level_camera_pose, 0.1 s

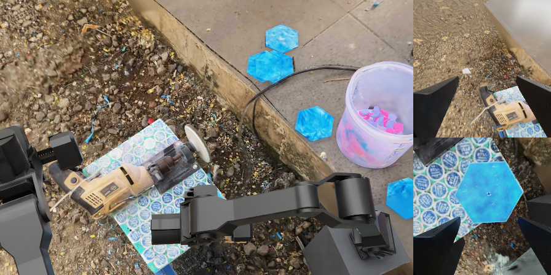R 1 1115 259, 1 97 23, 100 -1 3, 86. L -329 873 352, -27 64 72, 93 0 36, 86. Camera 1151, 0 92 39, 100 0 0
R500779315501597523600499503086 L418718338473564572593500536086

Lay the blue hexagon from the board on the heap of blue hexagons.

R501781314500597523600499507086
